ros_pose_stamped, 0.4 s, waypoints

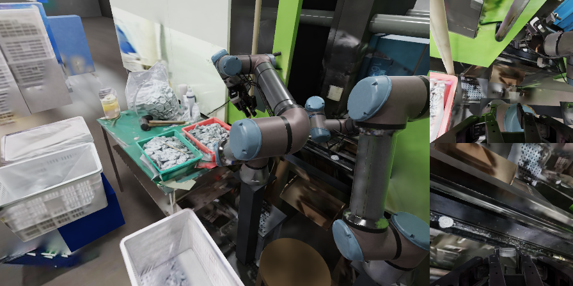R 354 252 140, 50 22 -84, -41 91 0, 29. L 45 405 310, 33 -39 -86, 3 -91 42, 38. Camera -730 -274 823, 52 65 -56, 78 -63 0
right_pose: {position: {x: 0.3537, y: 0.2518, z: 0.1397}, orientation: {x: -0.201, y: 0.937, z: 0.060, w: 0.280}}
right_gripper: {position: 0.0290}
left_pose: {position: {x: 0.0449, y: 0.4045, z: 0.3097}, orientation: {x: 0.963, y: 0.051, z: 0.159, w: 0.212}}
left_gripper: {position: 0.0377}

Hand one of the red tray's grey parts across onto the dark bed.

right_pose: {position: {x: 0.3625, y: 0.2435, z: 0.1330}, orientation: {x: -0.175, y: 0.943, z: 0.052, w: 0.280}}
right_gripper: {position: 0.0177}
left_pose: {position: {x: 0.0446, y: 0.4045, z: 0.3101}, orientation: {x: 0.963, y: 0.053, z: 0.158, w: 0.213}}
left_gripper: {position: 0.0372}
